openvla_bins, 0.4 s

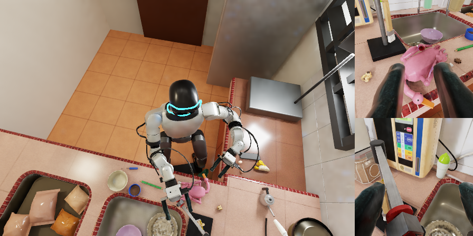R 8 375 689, 29 93 -22, -95 26 -15, 73. L 189 264 845, -64 76 -8, -75 -60 26, 29. Camera 1127, 0 -43 -90

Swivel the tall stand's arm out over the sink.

117 142 122 129 115 95 255 128 128 128 128 128 128 106
